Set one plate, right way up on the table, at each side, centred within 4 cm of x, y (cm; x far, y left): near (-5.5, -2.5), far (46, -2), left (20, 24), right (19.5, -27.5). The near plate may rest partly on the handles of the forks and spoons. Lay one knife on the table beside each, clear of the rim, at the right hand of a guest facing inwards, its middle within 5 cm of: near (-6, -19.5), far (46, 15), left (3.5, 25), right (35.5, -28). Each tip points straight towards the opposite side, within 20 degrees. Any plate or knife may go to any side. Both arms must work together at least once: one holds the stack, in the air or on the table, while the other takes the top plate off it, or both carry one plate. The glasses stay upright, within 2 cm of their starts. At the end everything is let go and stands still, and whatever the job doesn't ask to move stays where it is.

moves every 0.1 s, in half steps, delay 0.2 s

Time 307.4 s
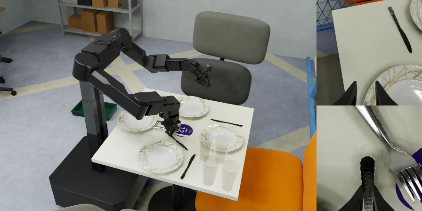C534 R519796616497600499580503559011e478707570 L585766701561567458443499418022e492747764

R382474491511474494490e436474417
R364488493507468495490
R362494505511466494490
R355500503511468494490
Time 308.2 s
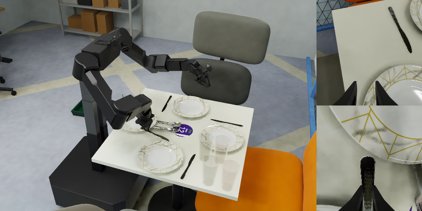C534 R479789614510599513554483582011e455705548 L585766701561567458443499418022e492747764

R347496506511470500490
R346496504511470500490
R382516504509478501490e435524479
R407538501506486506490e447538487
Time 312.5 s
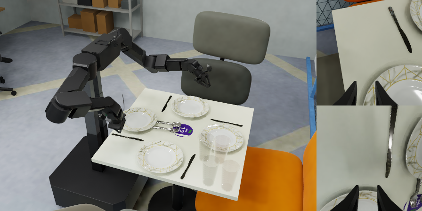C534 R450770588509596526529472592022e400684531 L585766701561567458443499418022e492747764

R496504501
R494504502
R497504503
R497504503
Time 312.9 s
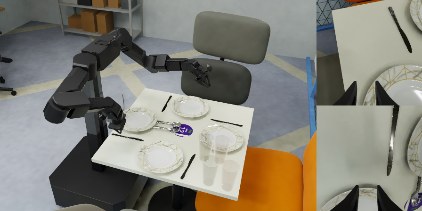C534 R451769587510596526529473592022e398684532 L585766701561567458443499418022e492747764

R497504503
hold
hold
hold
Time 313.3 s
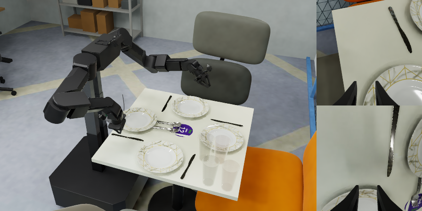C534 R450770587509596526529473592022e398684532 L585766701561567458443499418022e492747764

hold
hold
hold
hold
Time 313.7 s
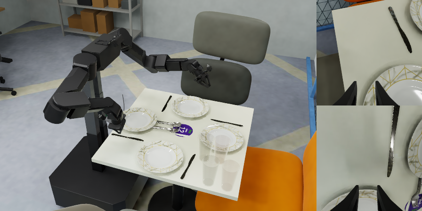C534 R450770587509596526529473592022e398684532 L585766701561567458443499418022e492747764

hold
hold
hold
hold
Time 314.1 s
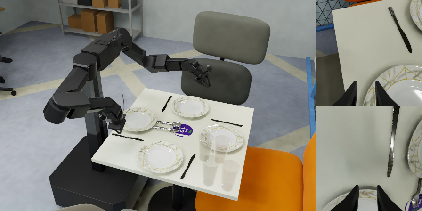C534 R450770587509596526529473592022e398684532 L585766701561567458443499418022e492747764

hold
hold
hold
hold
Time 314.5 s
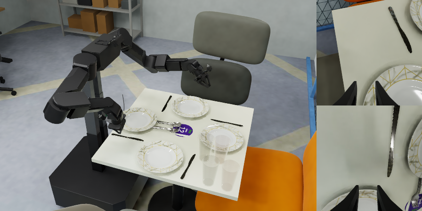C534 R450770587509596526529473592022e398684532 L585766701561567458443499418022e492747764

done
